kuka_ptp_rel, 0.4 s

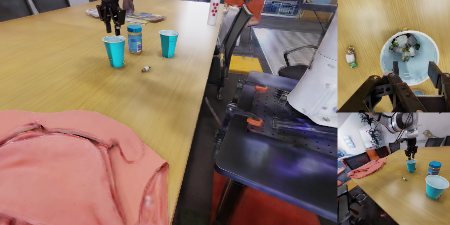R joints 7 54 -21 -71 20 121 81, 751 -92 148, 0 0 -100, 99 -15 0, 47. Camera 189 584 378, 31 -74 -60, -90 -43 5

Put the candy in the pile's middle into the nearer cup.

PTP_REL {A1 -0.05, A2 -0.13, A3 0.14, A4 -0.18, A5 -0.13, A6 0.09, A7 0.04}
GRIP(47.0)
